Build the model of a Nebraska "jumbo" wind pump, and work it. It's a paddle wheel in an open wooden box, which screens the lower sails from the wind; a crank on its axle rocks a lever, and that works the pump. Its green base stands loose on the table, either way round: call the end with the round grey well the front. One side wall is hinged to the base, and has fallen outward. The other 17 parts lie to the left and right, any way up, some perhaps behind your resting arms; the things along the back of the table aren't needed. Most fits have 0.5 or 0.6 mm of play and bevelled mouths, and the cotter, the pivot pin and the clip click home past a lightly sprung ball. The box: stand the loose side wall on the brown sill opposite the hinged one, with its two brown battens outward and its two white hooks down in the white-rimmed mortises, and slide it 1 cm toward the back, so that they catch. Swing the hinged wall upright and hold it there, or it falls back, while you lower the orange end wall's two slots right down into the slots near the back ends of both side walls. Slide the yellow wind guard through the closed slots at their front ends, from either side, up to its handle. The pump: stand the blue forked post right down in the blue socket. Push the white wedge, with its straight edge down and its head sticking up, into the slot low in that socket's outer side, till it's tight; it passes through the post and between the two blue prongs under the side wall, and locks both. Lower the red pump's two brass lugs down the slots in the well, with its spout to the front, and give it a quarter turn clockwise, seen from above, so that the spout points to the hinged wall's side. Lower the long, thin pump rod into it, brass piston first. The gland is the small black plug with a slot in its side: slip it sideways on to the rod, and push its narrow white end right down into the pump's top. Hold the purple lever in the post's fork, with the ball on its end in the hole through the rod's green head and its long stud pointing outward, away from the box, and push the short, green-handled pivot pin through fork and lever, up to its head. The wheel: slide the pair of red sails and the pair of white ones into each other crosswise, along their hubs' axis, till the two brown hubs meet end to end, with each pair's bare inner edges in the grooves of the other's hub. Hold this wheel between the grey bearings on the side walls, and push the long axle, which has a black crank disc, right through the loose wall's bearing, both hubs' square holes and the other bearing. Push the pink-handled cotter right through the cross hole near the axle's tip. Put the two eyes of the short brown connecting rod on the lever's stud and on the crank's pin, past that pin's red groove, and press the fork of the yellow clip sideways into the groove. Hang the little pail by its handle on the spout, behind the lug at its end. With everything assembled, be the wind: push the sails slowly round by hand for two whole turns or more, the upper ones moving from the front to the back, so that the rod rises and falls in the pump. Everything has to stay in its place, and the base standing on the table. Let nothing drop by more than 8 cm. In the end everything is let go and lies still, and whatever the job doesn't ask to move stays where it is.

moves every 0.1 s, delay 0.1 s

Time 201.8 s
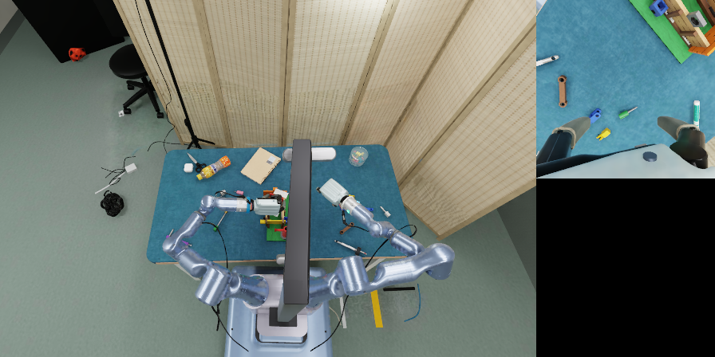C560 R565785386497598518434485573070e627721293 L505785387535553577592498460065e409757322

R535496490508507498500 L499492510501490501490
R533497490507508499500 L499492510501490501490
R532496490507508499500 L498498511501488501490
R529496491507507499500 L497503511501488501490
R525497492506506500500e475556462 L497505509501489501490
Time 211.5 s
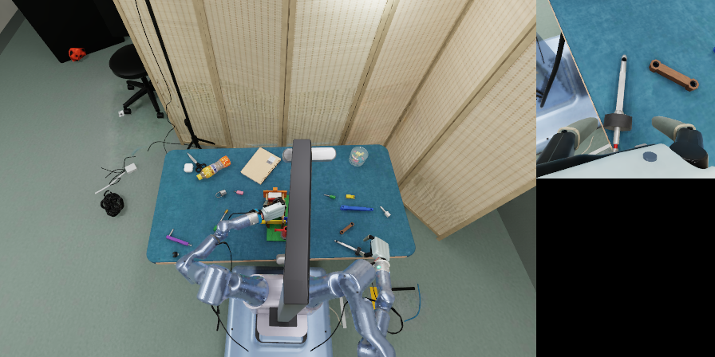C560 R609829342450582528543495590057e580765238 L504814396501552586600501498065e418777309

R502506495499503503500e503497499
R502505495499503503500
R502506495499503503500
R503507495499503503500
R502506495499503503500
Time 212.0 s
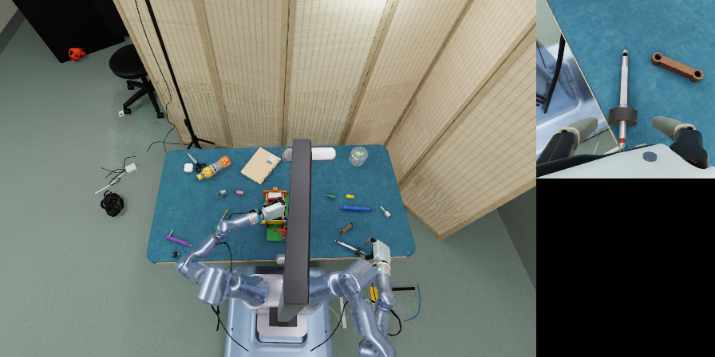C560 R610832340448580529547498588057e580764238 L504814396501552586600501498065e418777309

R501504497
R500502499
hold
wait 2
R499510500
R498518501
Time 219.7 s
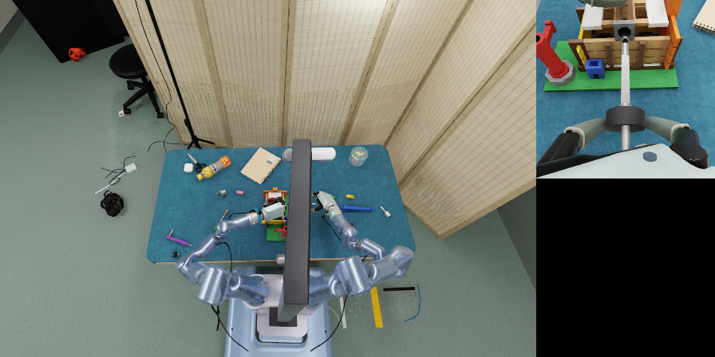C560 R550825396430571500504503600039e616762307 L504814396501552585600501498065e418777309

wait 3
R497500500
R495500500500500501490
R491500500
R490500500
R490500500
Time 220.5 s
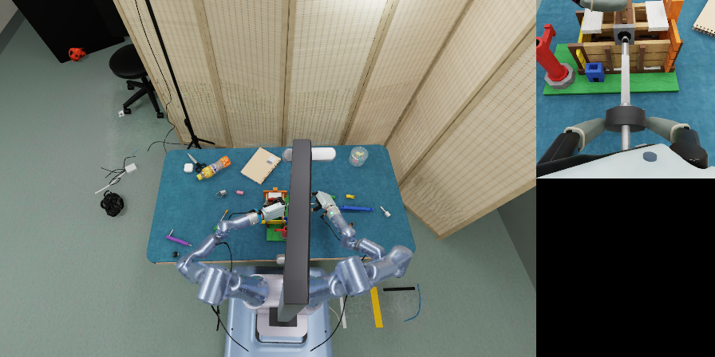C560 R548825396429571500504503600039e615763308 L504814396501552585600501498065e418777309

R491500500e499497509
R492500500e499496509
R493500500
R495500500
R496500500
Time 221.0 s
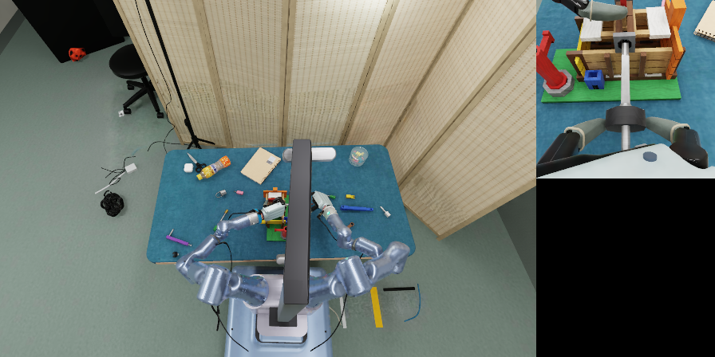C560 R544825396429571500504504600039e614763311 L504814396501552585600501498065e418777309

R498500500
hold
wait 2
R493501500
R486501500
R484500500499499501490
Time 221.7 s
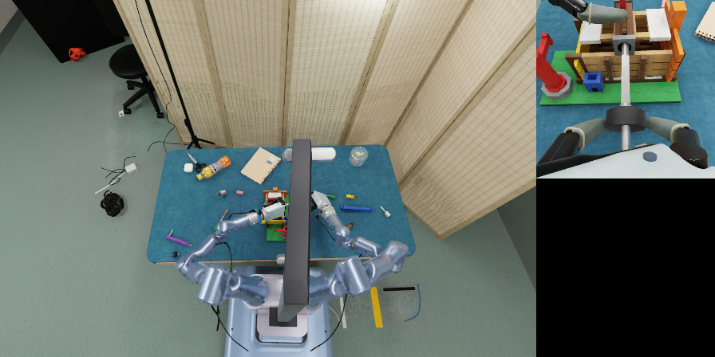C560 R542825396429571500504503600039e613763312 L504814396501552585600501498065e418777309

R487500500
R490500501
R493501500
R494501500
R493500500
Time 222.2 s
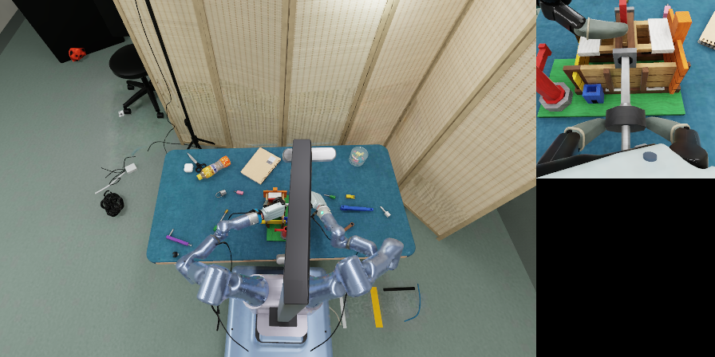C560 R537825396429570499503504600039e610765315 L504814396501552585600501498065e418777309

R492500500e497498509
R492500500e497498509
R494500500
R497500500
hold
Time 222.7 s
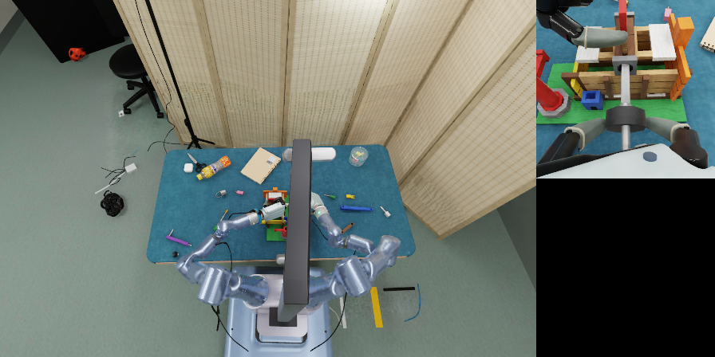C560 R534825396429570499503504600039e608765318 L504814396501552585600501498065e418777309

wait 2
R493500500
R487500500
R485500500
R487500500
R489500500
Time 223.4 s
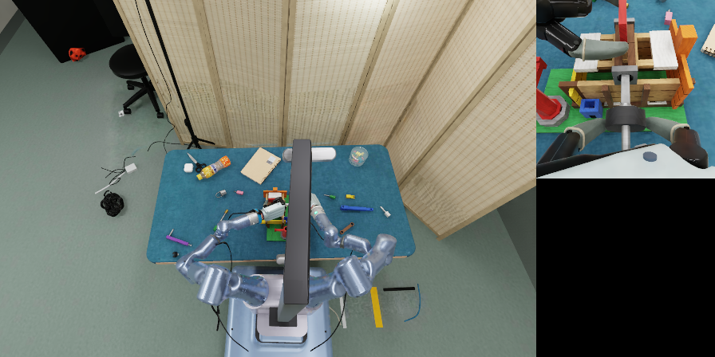C560 R529825396429570499503504600039e606766320 L504814396501552585600501498065e418777309

R494500500
R494500500
R493500500
R492500500
R492500500
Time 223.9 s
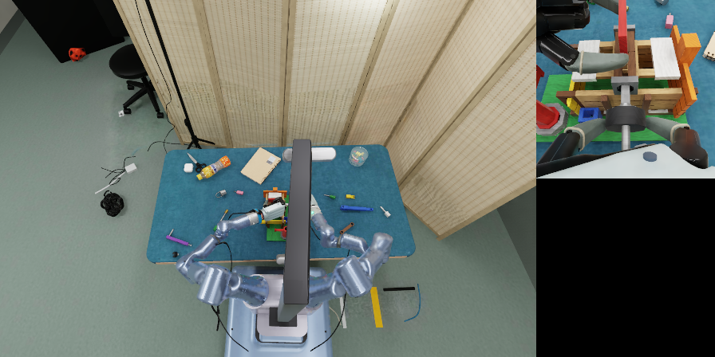C560 R526825396429570499503504600039e603767321 L504814396501552585600501498065e418777309

R494500500
R497500500
R498500500
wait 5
R495499499499501500490
R491499500
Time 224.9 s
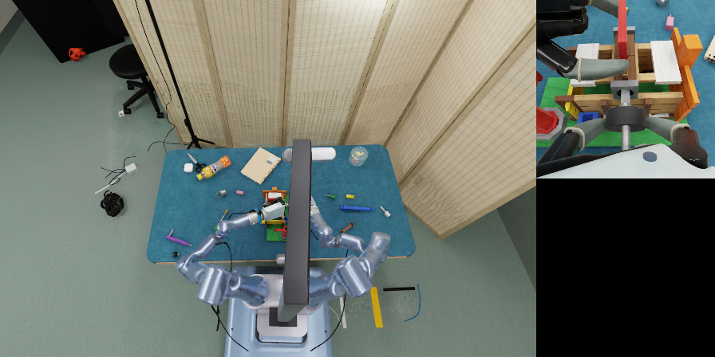C560 R524825397429571499504504600039e602768322 L504814396501552585600501498065e418777309

R489499500
R491499499
R490499497500499500490 L503500498
R488499497 L503500497
R486499497 L504500497
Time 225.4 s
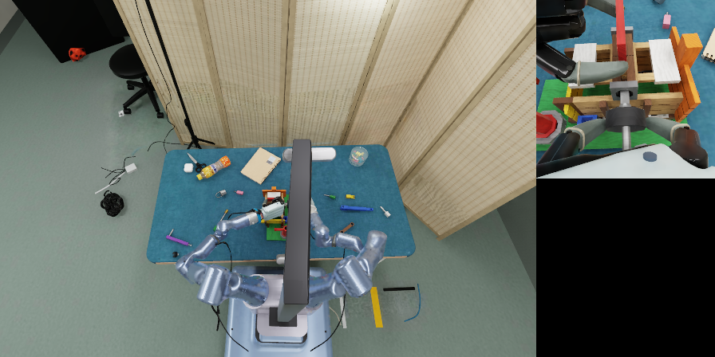C560 R523825397431572501506504600039e599769324 L503814396500551586600502499065e418776309

R486498497 L504500497
R488498496 L504499496
R490499496 L505499496
R490499496 L505500496
R490498496 L505500496
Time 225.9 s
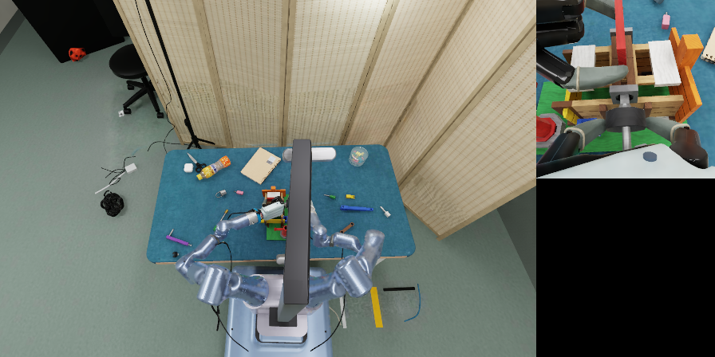C560 R521825398431573501506504600039e598769325 L503814397500551586600502499065e418776309

R490498496 L505499496
R491499496 L505499496
R491499496 L505500496
R491499496 L505500496
R491498496 L505499496
R491498496 L505499496
R491499496 L505500496
R492499496 L505500496
R492499496 L505499496
R492499496 L504499496
R495499497 L503500497
R496499497 L503500498
R496499497 L503500498
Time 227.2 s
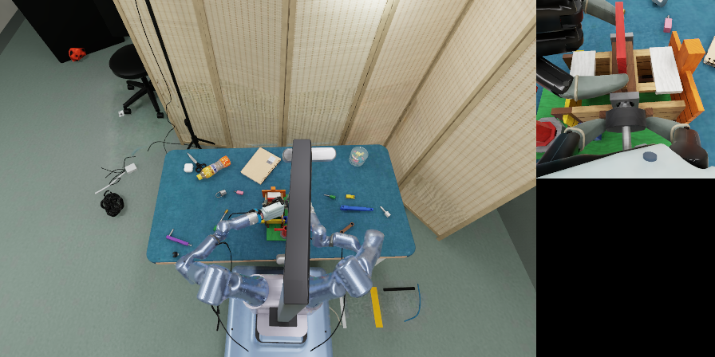C560 R520825397430572501505505600039e597770325 L503814396501552586600501499065e418777308

R496499497 L503500498
R496499497 L503500498
R496499497 L503500498
R496499497 L502500498
R496499497 L502500498
R496499498 L502500498
R497499498 L502500498
R497499498 L502500498
R496499498 L502500498
R496499498 L501500499
R497499498 L501500499
R497499498 L501500499
R496499498 L501500499
R497499498 L501500499
R497499498
R497499498
R497499498 L501501500502501500490
R497499498
R496500498
R496500498
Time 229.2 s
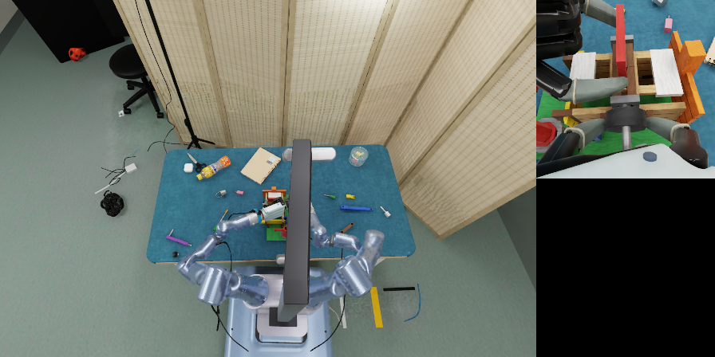C560 R520825397430572501506505600039e597769325 L504814396502550586600501497065e419777308

R496500498
R496500498
R496500498
R496500498
R496500498
R497500499
R497500499
R497500498
R497499498
R497499499
R495499499498499499490
R494499499497499499490
R493498499497499499490
R492498499497499499490
R493498499
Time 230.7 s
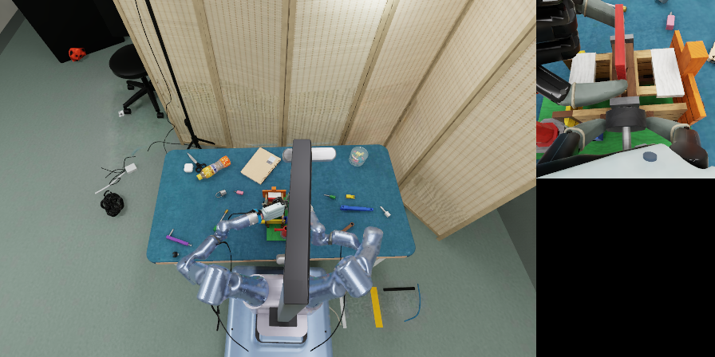C560 R519825397432574498505507600039e596768328 L504814396501550586600501498065e419777308

R494498499
R494498498
R494498498
R494498499
R494498499
R495498499
R495498498
R495498498
R495498499
R495498499
R495498499
R495498499
R493498499
R491498499
R492498499
R492498498
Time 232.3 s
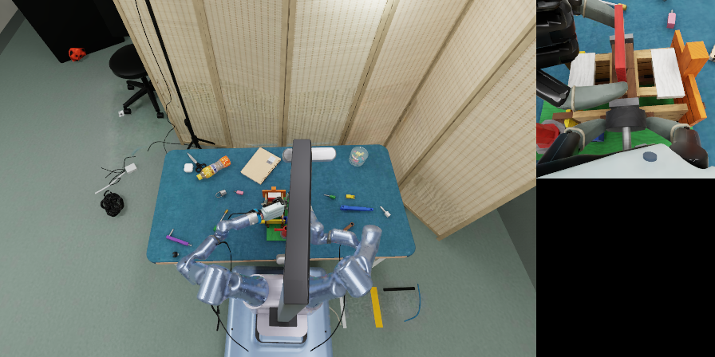C560 R519825397433574497506509599039e595767329 L503814396501550587600501498065e419777308

R493498498
R493498498
R494498499
R494498499
R494498499
R494498499
R494498499
R494498499
R494498499
R494498499
R495498499
R495498499
R495498499 L501501499500500500515
R494498499 L501501499500500500515
R494498499 L501501499500500500513
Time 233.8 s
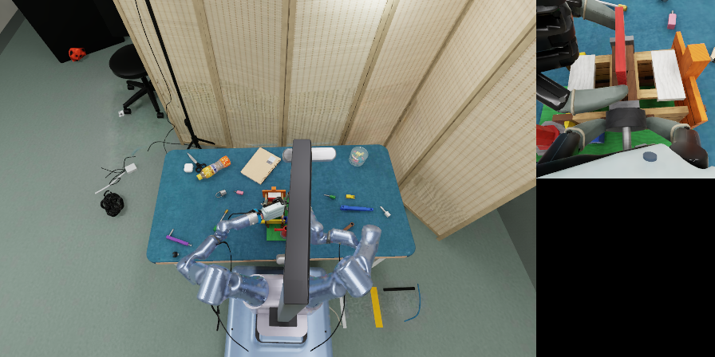C560 R518825397433574497505509599039e595767329 L504814396502550587600501498067e419777308

R495498499 L499501500500500500505
R496498499
R496498499 L498501500
R496498499 L498501501
R496498499 L498495497
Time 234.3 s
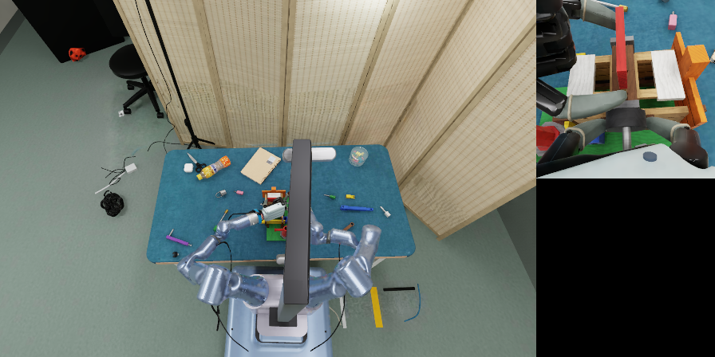C560 R518825397433574497505509599039e595767329 L504814396502550587600501497070e418777308

R496498499 L498490494
R497498500 L498481490
R498498501 L499477489
R498498501 L497484493
R501499502500501500516 L491496503501498502500
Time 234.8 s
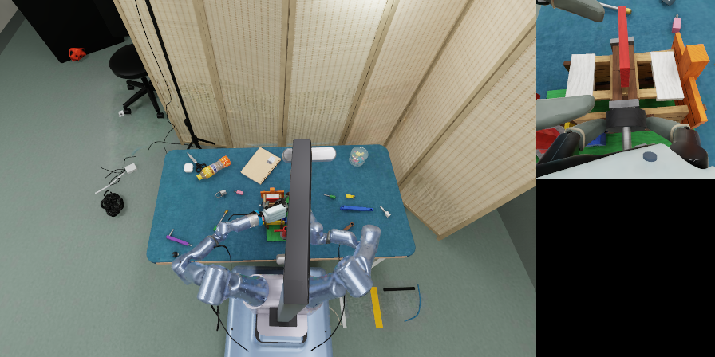C560 R516825396432573496504509600039e595768329 L506807391504551586600499495071e414774308

R502499503500501500516 L492501505
R503499503501501500515e499503497 L494500505
R504499503501502499505e500504497 L495500504
R507501504 L495500504
R507501504 L495500504
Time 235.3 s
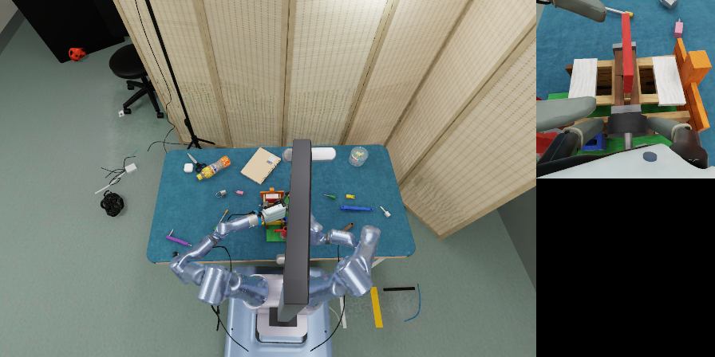C560 R515824395432573495503509600045e594768329 L505807390504551586600500496071e413772308

R507501504 L494500505
R512496504 L494500505
R516492504 L495501505
R515494505 L495501505
R516496506 L495500504
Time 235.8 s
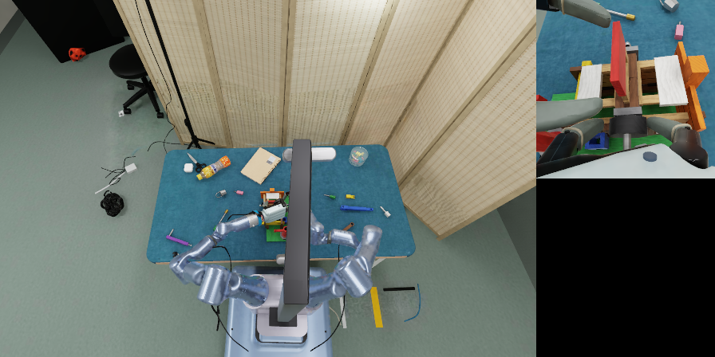C560 R515822395431572495502509600045e596767329 L505807390504551586600500496071e413772308

R516495506 L495500504
R516495506 L495500504
R516495506 L495500504
R516496506 L495500504
R516495507500503498500e506499495 L495500505
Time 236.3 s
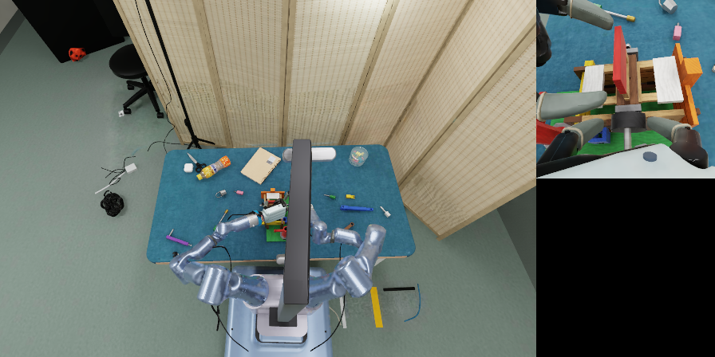C560 R518819395431572495502509600045e598765329 L505806390504551586600500496071e413772308

R515496506e506500495 L494501505
R512498505 L494501504
R510501504 L494500504
R510501505 L495500504
R510501505 L495500505
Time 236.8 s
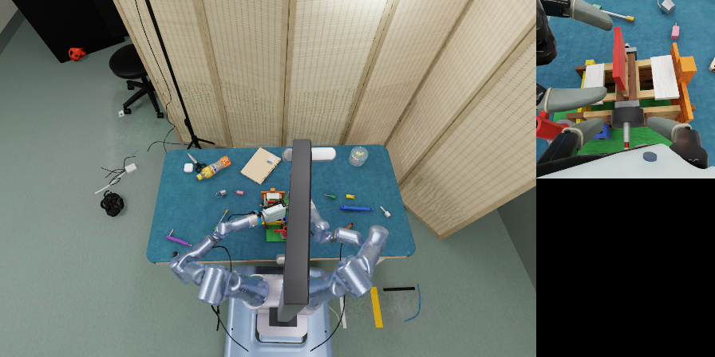C560 R519817395431572494502509600045e600765328 L505806390504551586600500496071e413772308

R510501505 L494501505
R510502506 L494501505
R508502504 L494501505
R505501502 L494500504
R504500502 L495500504
R503500502 L495500504
